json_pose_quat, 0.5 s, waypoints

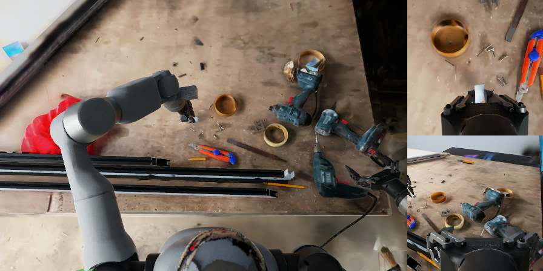R 303 -472 267, 77 30 -56, 36 -93 0, 102. L 544 39 43, 1 -32 -95, -100 -2 0, 19. Camera 54 29 1257, 33 -2 -94, -4 -100 1
{"right": {"position": [0.303, -0.472, 0.267], "rotation": [0.085, -0.869, -0.160, -0.460], "gripper": 0.102}, "left": {"position": [0.544, 0.039, 0.043], "rotation": [0.111, 0.704, -0.692, 0.115], "gripper": 0.019}}

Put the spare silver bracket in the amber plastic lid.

{"left": {"position": [0.625, -0.064, 0.061], "rotation": [0.101, 0.822, -0.532, 0.177], "gripper": 0.000}}
